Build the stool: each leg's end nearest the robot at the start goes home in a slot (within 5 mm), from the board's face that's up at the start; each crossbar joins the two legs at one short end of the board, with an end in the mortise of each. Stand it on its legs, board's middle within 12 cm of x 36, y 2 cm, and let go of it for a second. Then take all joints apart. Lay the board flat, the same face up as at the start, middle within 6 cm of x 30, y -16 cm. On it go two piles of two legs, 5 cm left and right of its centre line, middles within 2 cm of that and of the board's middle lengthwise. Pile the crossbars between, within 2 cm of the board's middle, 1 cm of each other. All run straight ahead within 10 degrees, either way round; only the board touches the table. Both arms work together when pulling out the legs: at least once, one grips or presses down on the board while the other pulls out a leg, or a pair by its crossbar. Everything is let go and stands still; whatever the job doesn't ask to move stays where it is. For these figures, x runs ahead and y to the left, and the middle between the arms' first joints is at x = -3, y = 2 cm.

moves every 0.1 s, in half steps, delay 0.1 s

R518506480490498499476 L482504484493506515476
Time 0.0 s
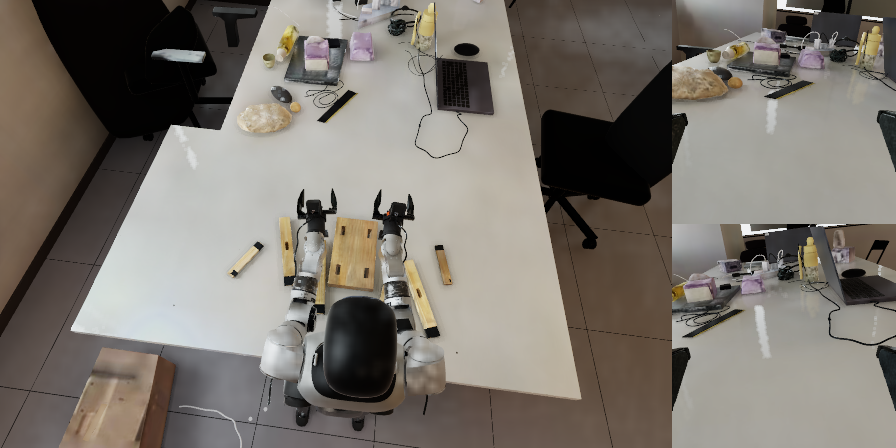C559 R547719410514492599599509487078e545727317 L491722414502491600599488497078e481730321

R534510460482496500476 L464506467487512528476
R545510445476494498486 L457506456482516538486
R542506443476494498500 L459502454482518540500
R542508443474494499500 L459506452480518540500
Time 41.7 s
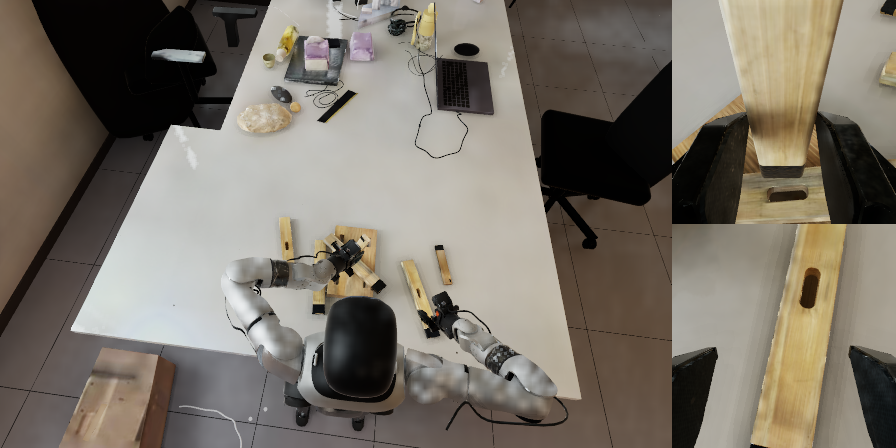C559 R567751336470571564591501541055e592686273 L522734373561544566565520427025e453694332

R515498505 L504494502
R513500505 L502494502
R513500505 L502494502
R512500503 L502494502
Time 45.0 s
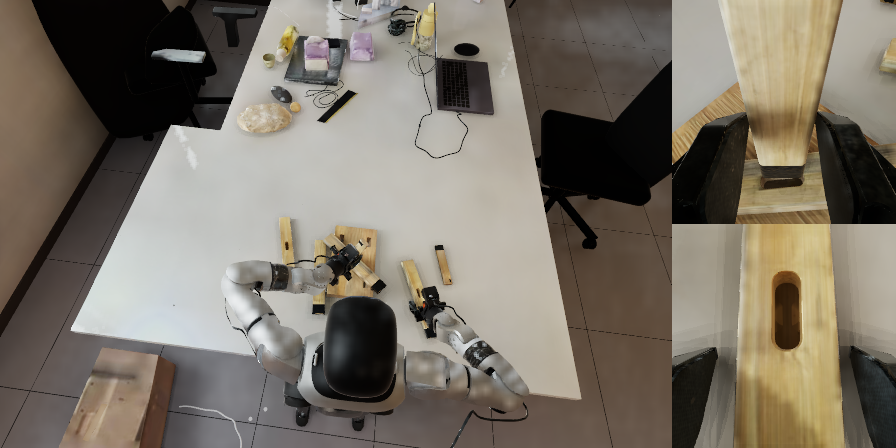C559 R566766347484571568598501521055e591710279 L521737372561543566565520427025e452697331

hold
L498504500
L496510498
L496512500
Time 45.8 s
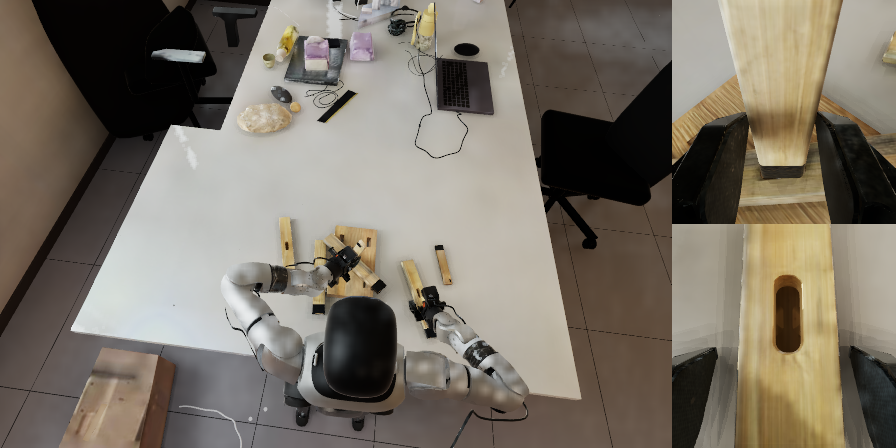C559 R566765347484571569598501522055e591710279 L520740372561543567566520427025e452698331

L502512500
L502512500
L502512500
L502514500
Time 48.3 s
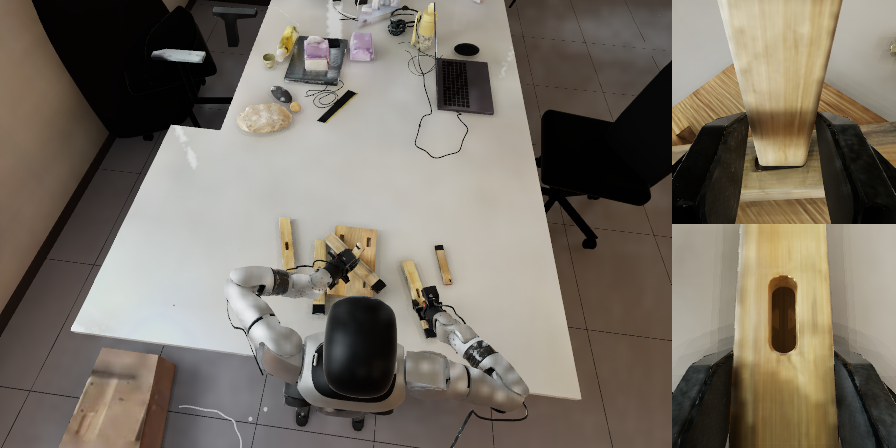C559 R566765347485571569598500521035e591710279 L520744373561541568566520428025e453702331

L461578476478496524490
L459580474476496525490
L457584472477496527490
L459580474478496524490
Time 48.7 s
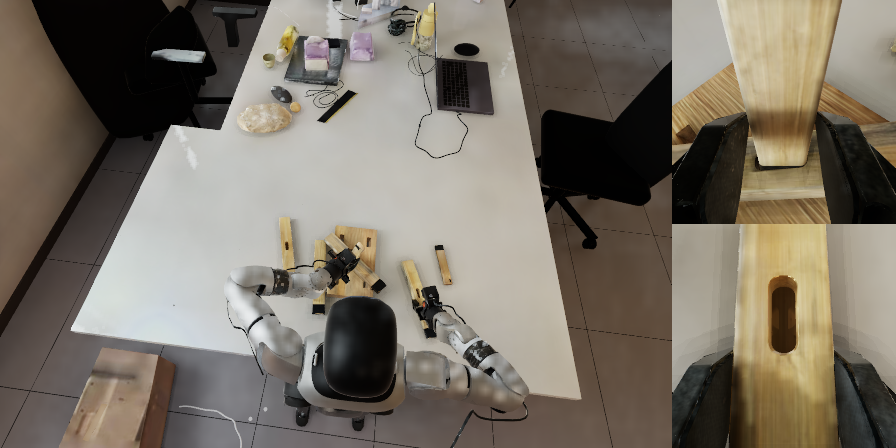C559 R566765347485571569598500521035e591710279 L520745373561542567566520428025e453702331

L459578474478496524490
L465570475482496522490
L470562479484498520490
L478546482488498515490
L485532488493500511490
L493520491497502506490
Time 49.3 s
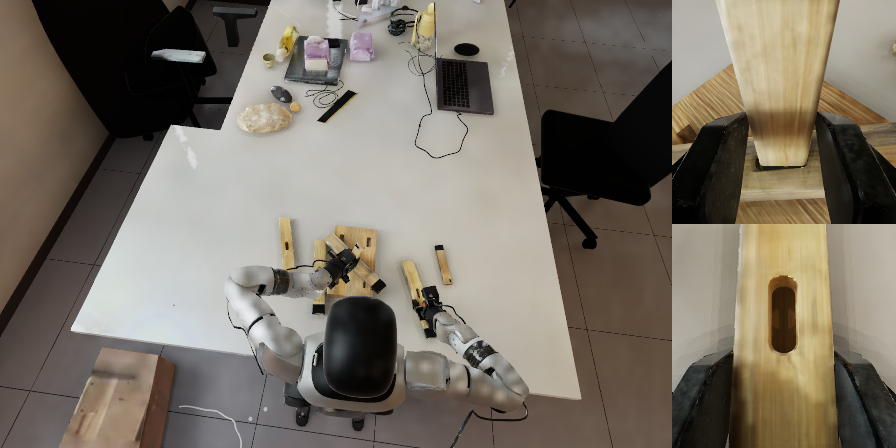C559 R566765347485571569598500521035e591710279 L520745373561542568567520428025e453702331

L499506494500502502490
R500496500 L504494496500502500490
R500494498 L506482497500502500490
R500470498 L508470497
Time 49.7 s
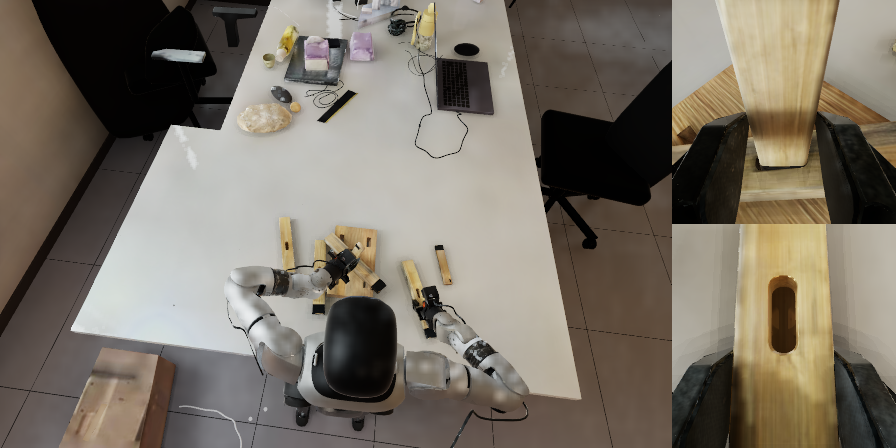C559 R566765347485571568598500522035e591709279 L520745373561542568566521428025e453701331

R498446500 L510454499
R498412502 L519434504
R492390503 L523420508503498494490e500470504
R492418505 L517442506503498494490e500482502
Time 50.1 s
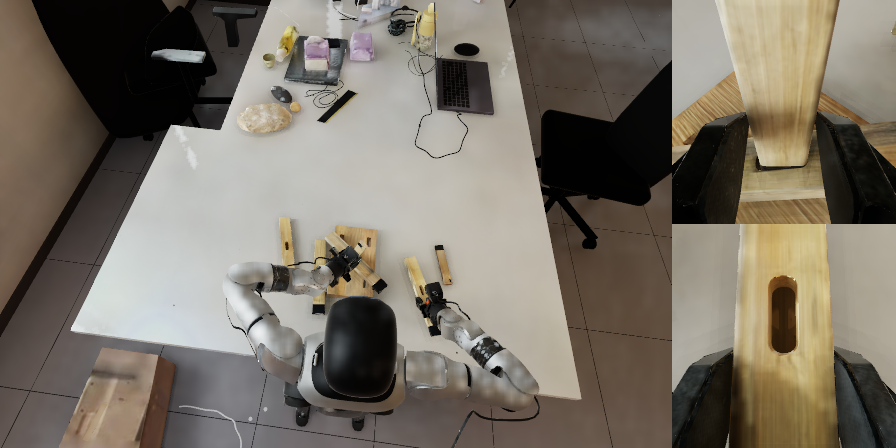C559 R568753346486573567597498522035e593701279 L522738372561544566565521427025e453698331

R485456508505502508490 L511464505503498494490
R491484509505502508490 L505478508504500496490
R497492506 L505478508504500496490
R499494506 L505478508504500496490
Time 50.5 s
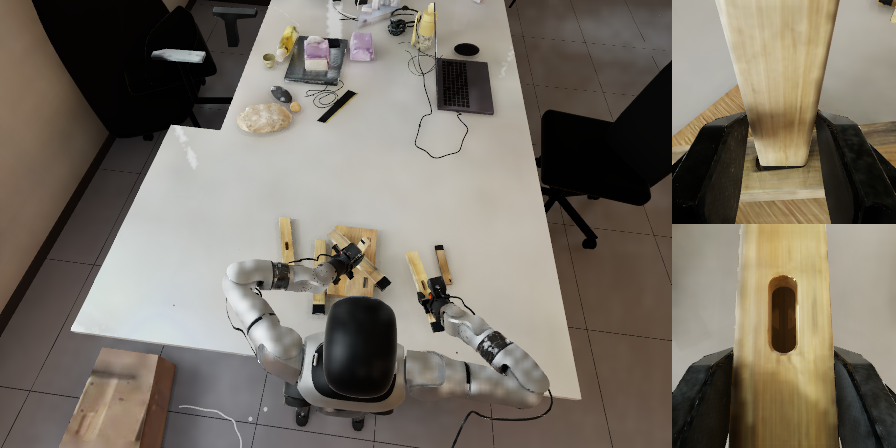C559 R566749346485572568597499522035e593694279 L522736372561545566565520427025e453696332

R501496506 L503478510506498495490
R502498504 L503484506
L502490504
L502494502
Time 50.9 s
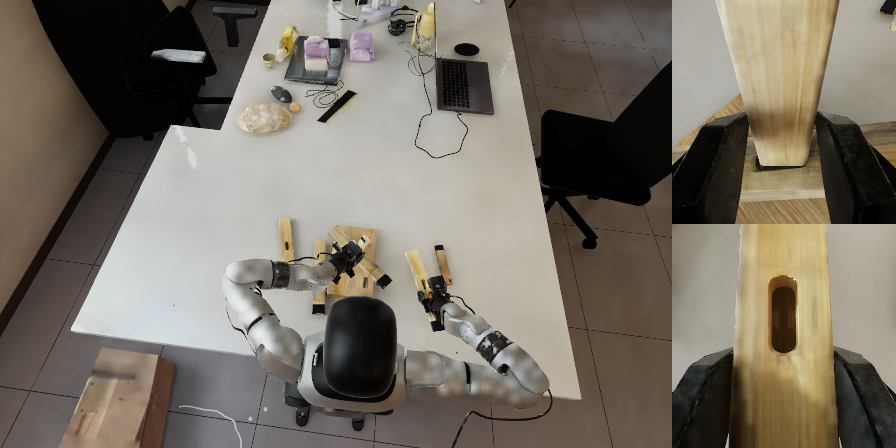C559 R566748347485571568598500522035e593694279 L523734373561543567566520427025e453696332

L502496502
hold
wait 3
R496500500 L473488495
R494500503500498500490 L445476492
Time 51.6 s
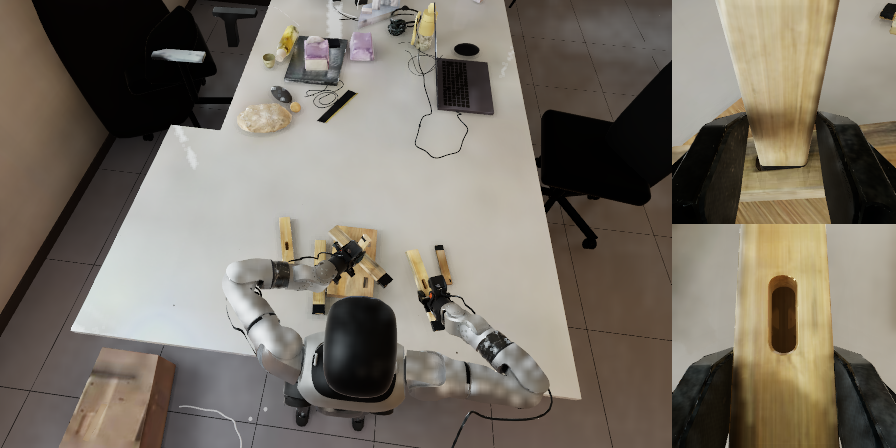C559 R566748347485571569598500522035e593694279 L522733373561542567566520428025e452695331

R492500503500496500490 L428468487
R483506506498486498490 L436468480498506496490
R473506515498478498490 L437470476498508496490
R475506513498478498490 L456478478497510494490
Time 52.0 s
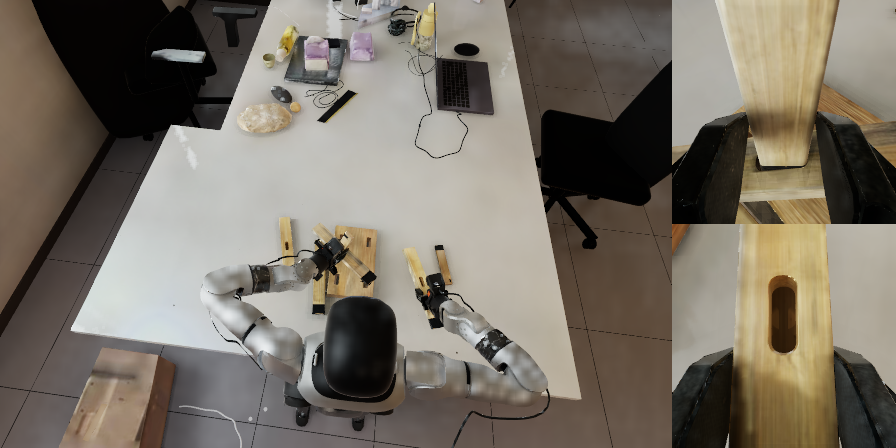C559 R564747349480570569597501526035e593696281 L509728372560541568567521428025e443690323

R471512513496472496490 L473486477499516490490
R460512520495464494490 L482492478498522484490
R447510532497456494490 L486496477498528478490
R453516527495456492490 L496498478499532474490
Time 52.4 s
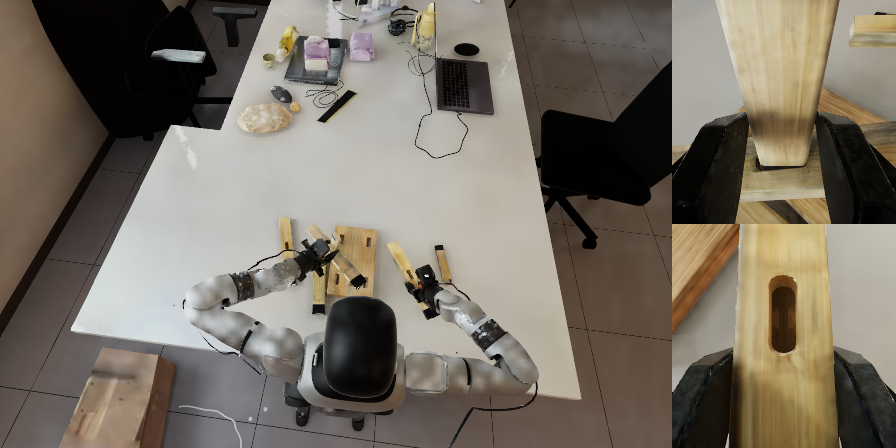C559 R556746354467568565590502544035e593701287 L504724368570537561560516422025e438687315

R454520525493456493490 L498502480499534472490
R453514527495456494490 L498502480499534472490
R453514529495456492490 L498500480499534472490
R455514531497458492490 L498498480499532472490
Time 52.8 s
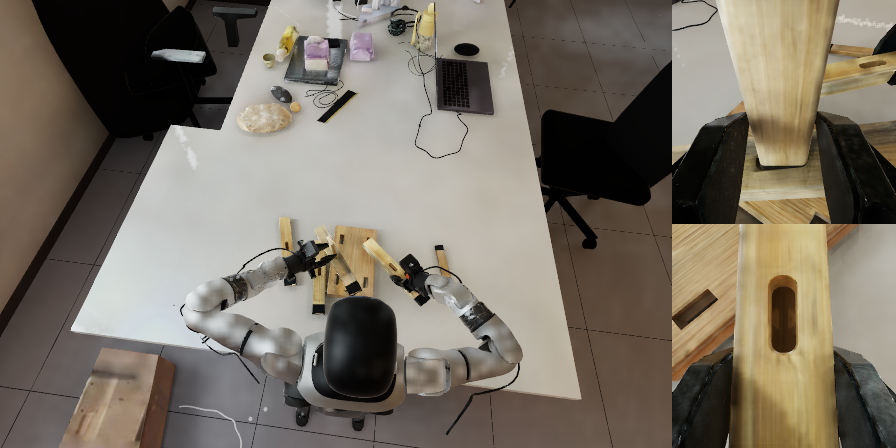C559 R545747360450569553574502567035e590706298 L504723365586524545545508411025e437690314

R453512533497456494490 L498500480497532472490
R453510533499456494490 L494498483497530472490
R454504537502456496490 L493500491498518482490
R452506537502456496490 L492498499499506490490
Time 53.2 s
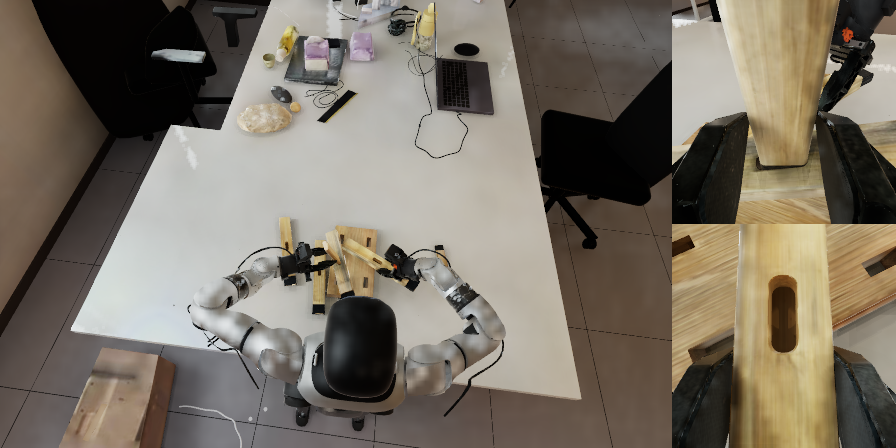C559 R534748366437570534550502587035e583707311 L505723361597509524524503403025e438696316

R460512536501460494490 L494500503
R463518532501464494490 L496502502
R482516520501478494490 L496504502496498496490
R493520513504488496490 L496504502
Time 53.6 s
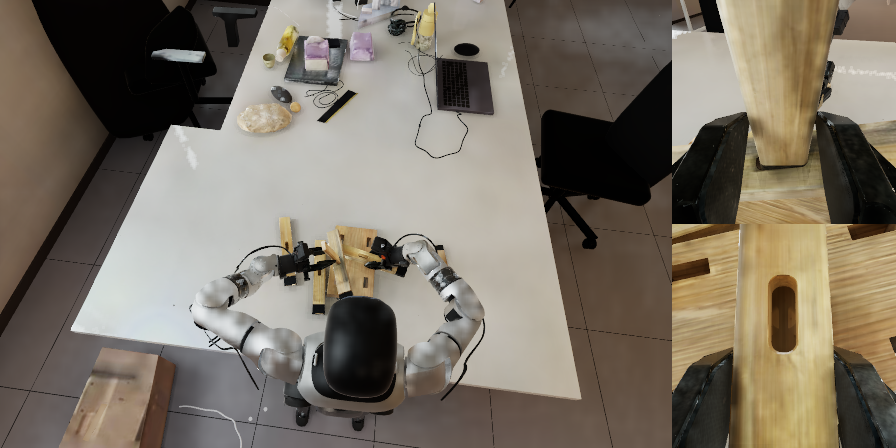C559 R526751371432570520531503595035e575708319 L504723361597508524524503403025e439697317

R499522508504494498490
R493522509504494498490
R497520508504496498490
R497516506504496498490
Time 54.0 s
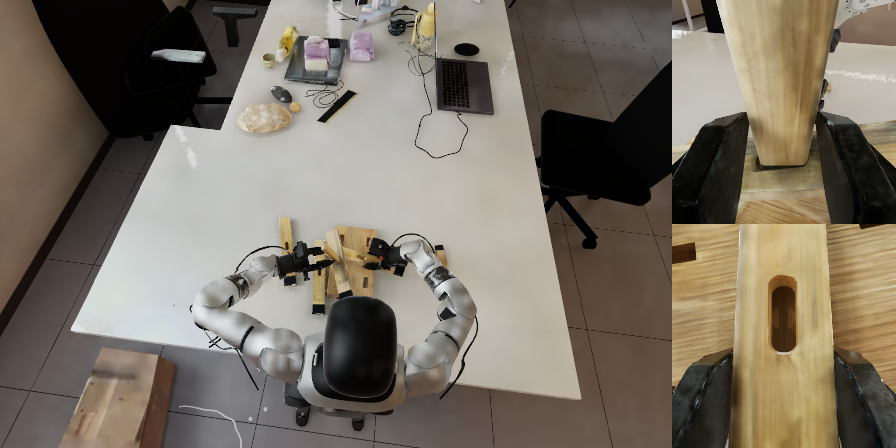C559 R526755371432571519529502596035e572710321 L504723361597507525524502403025e439697317

R496514504
R496512502
R496512502
R496512502
